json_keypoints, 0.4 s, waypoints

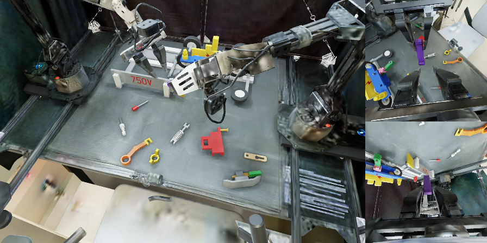R -70 -17 220, 37 57 -73, -82 57 3, 21. L -46 51 216, -35 -60 -72, -84 53 -4, 33. Camera -563 -161 708, 57 15 -81, 25 -97 -1
{"right": {"points": [-114.1, -85.4, 307.5, -52.9, -28.6, 218.9, -86.5, -5.0, 220.3]}, "left": {"points": [-4.4, 123.6, 302.9, -68.2, 65.5, 215.3, -23.4, 37.3, 217.5]}}

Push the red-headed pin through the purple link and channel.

{"right": {"points": [-91.1, -127.4, 316.1, -37.8, -71.9, 223.1, -51.1, -51.9, 230.8]}, "left": {"points": [-68.3, 149.0, 237.3, -112.2, 137.6, 123.3, -83.5, 95.4, 127.9]}}
